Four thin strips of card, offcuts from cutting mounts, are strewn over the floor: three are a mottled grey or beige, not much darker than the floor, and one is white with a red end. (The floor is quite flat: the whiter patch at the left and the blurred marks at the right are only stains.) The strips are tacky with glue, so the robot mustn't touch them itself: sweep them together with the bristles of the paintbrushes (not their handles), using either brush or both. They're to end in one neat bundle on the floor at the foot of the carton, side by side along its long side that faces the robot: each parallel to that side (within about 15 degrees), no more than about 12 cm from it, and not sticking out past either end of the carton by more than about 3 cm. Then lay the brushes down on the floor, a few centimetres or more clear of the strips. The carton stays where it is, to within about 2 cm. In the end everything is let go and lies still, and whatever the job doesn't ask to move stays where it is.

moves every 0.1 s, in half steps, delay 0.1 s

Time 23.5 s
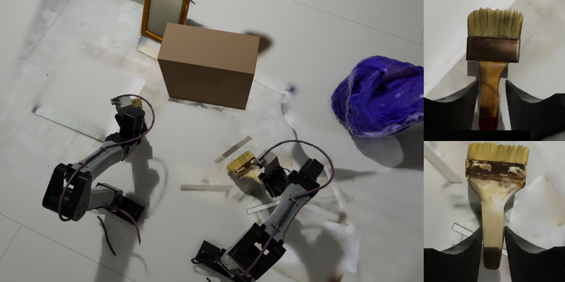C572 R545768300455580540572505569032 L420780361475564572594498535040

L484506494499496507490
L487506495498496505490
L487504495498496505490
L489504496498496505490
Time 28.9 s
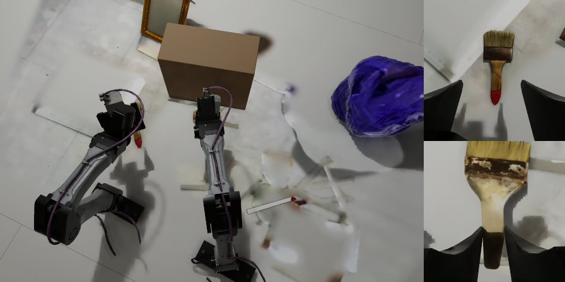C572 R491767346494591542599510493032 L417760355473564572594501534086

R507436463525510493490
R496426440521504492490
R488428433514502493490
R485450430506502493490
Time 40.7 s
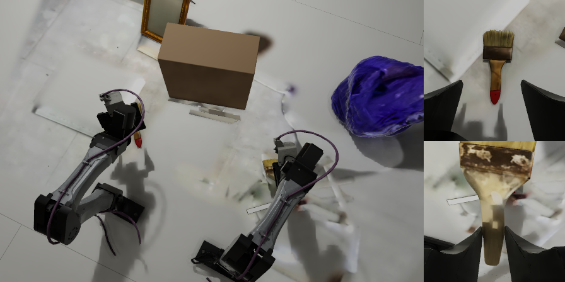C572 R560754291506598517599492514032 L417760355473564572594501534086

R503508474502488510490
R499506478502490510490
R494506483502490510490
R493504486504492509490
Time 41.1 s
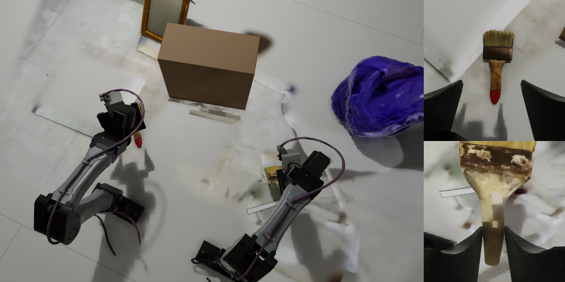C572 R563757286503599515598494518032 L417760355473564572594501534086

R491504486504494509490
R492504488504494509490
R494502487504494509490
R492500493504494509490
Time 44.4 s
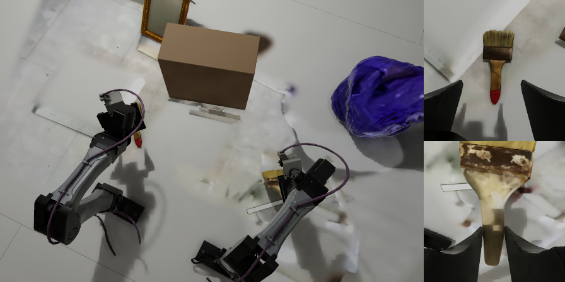C572 R563758282497599516598499522032 L417760355473564572594501534086

R526464415505490496490
R526484419503484496490
R517504437501482502490
R509512436500480504490
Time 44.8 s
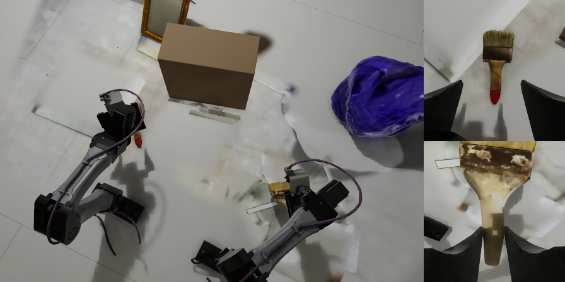C572 R567753268499598518598497522032 L417760355473564572594501534086

R505508431503480505490
R504504438504482503490
R500504438506480504490
R495508434507480506490
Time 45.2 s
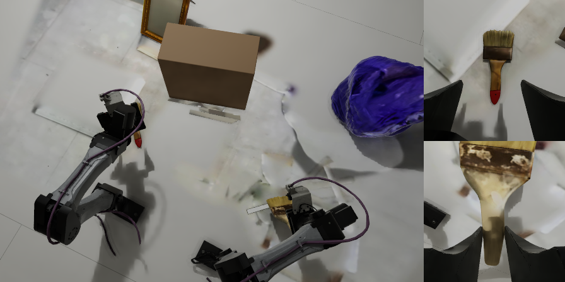C572 R567754256494598518596501527032 L417760355473564572594501534086

R493508439507480506490
R488508442510478502490
R480508439512478503490
R480508443512480503490
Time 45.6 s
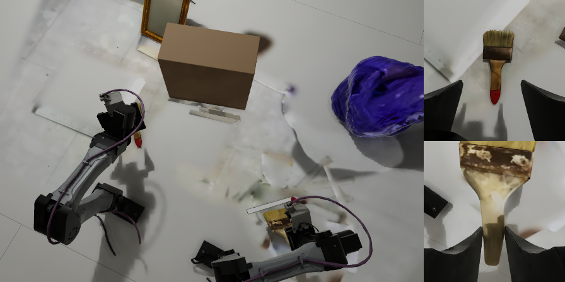C572 R565755243490597520595503532032 L417760355473564572594501534086

R498524472510482502490
R511540495506484504490
R515546504504490505490
R515544504501494506490
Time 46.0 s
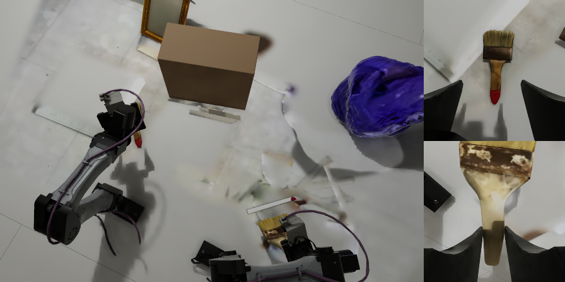C572 R563757238487596523592503538032 L417760355473564572594501534086

R512538503502498508490
R511534504502498508490
R511530504501498506490
R510530502499500507490
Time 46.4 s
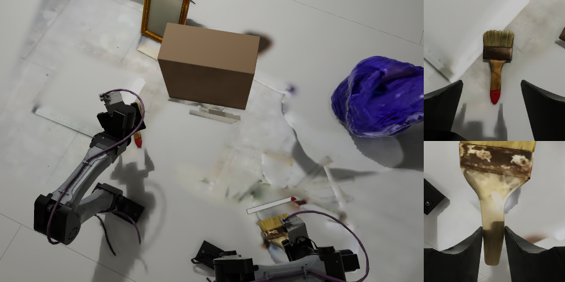C572 R564762238486596524592504539032 L417760355473564572594501534086

R510528502499500507490
R507530501499500507490
R505526502499500507490
R504520500501500506490
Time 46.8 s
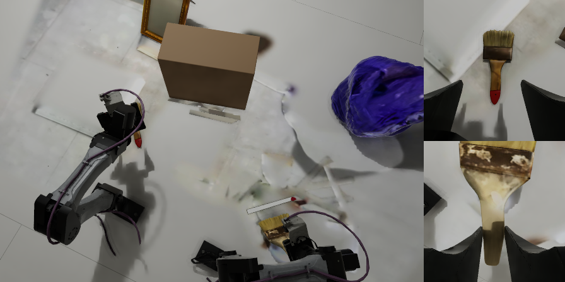C572 R565765238485596524592505540032 L417760355473564572594501534086

R505516502
R505514502
R503514501
R503514501
R503514501
R505514502
R505514502
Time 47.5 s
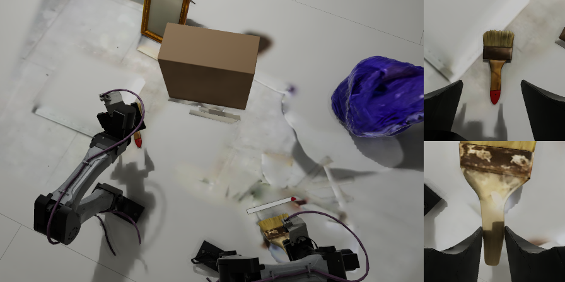C572 R565765238484596524592505540032 L417760355473564572594501534086

R503510501
R503508501
R503508501
R503508501
R503508501
R503508501
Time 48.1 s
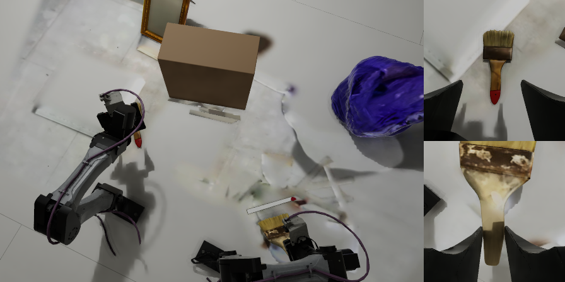C572 R566766238484596524592506540032 L417760355473564572594501534086

R503506501
hold
hold
hold
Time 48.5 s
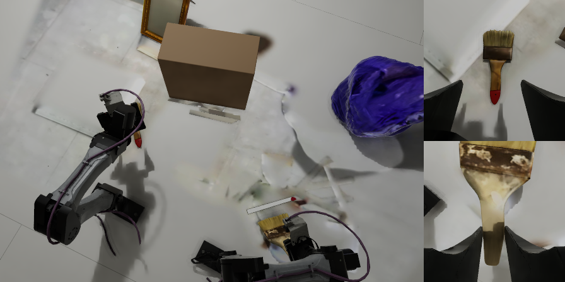C572 R566767238482596524592507540032 L417760355473564572594501534086

hold
R501516506
R502532513
R492536521497500504490
R487530528
R488516539488496499490
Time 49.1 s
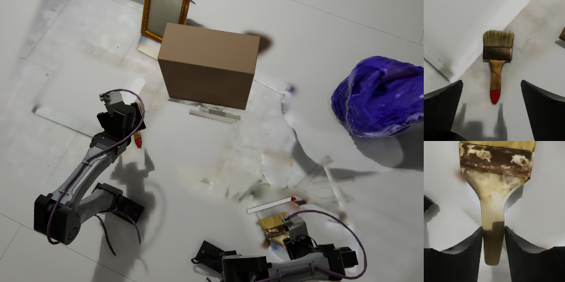C572 R567771240484596524591505540032 L417760355473564572594501534086

R488512545478492495490
R501502555479484492490
R518492556482480491490
R531488552486478489490
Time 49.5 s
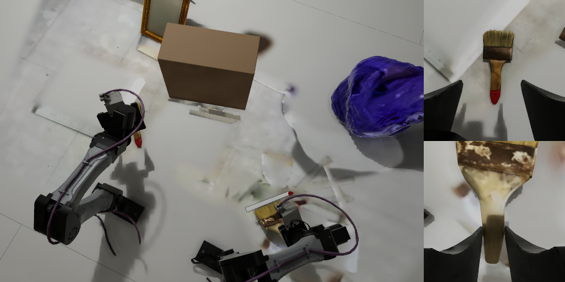C572 R565773250483597519587506549032 L417760355473564572594501534086

R534486563489472485490
R530486572489466485490
R524488560490472487490
R516488561491472486490
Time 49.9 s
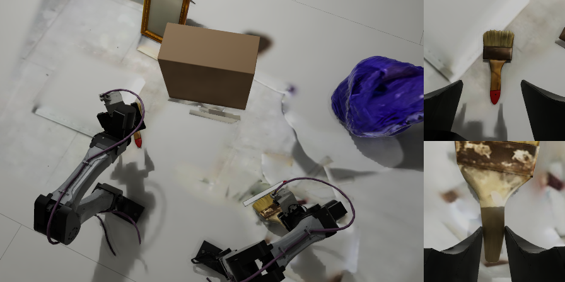C572 R568773262483598512577505563032 L417760355473564572594501534086

R507488567492470488490
R505488571492470488490
R497490572495474489490
R489488574496478486490
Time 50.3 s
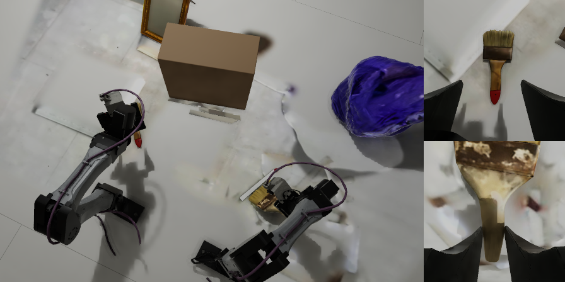C572 R567773273484598507566505575032 L417760355473564572594501534086

R490488562497484488490
R481488562497490488490
R474488563497494488490
R477488555497496488490
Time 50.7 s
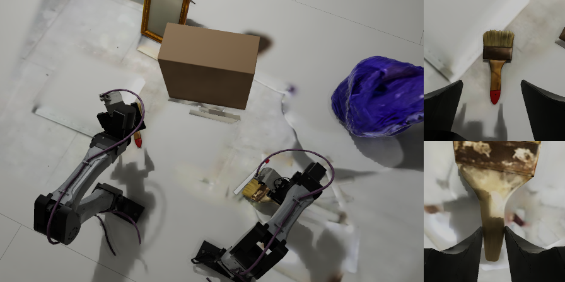C572 R561773283485599504556505582032 L417760355473564572594501534086

R472488553499500489490
R464488555499502489490
R470488549499504489490
R463488548499508489490
